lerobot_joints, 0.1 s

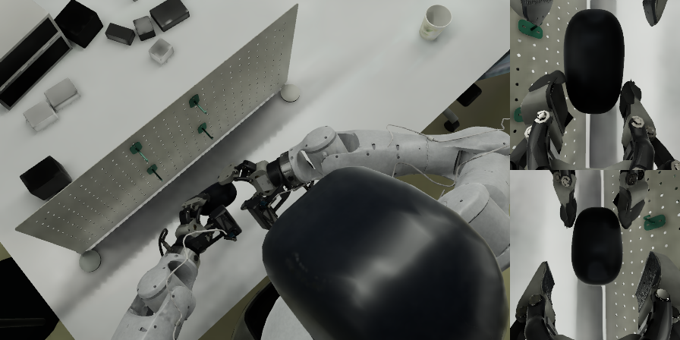R joints -70 -38 50 -119 -93 -32 10, 373 -50 184, 40 77 -49, 77 0 64, 89. L joints 36 -40 -8 -113 82 -9 -15, 388 12 168, 43 -74 -52, -77 0 -64, 53. Camera 140 91 1248, 21 -20 -96, -68 -73 0
{"right_j1.pos": -69.7, "right_j2.pos": -37.7, "right_j3.pos": 49.9, "right_j4.pos": -119.5, "right_j5.pos": -92.8, "right_j6.pos": -32.4, "right_j7.pos": 10.2, "right_grip.pos": 74, "left_j1.pos": 36.0, "left_j2.pos": -40.1, "left_j3.pos": -8.1, "left_j4.pos": -112.7, "left_j5.pos": 82.5, "left_j6.pos": -9.1, "left_j7.pos": -14.8, "left_grip.pos": 44}

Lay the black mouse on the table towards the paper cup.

{"right_j1.pos": -69.0, "right_j2.pos": -39.5, "right_j3.pos": 49.0, "right_j4.pos": -118.5, "right_j5.pos": -93.3, "right_j6.pos": -32.6, "right_j7.pos": 10.9, "right_grip.pos": 74, "left_j1.pos": 36.0, "left_j2.pos": -40.1, "left_j3.pos": -8.1, "left_j4.pos": -112.7, "left_j5.pos": 82.5, "left_j6.pos": -9.1, "left_j7.pos": -14.8, "left_grip.pos": 32}
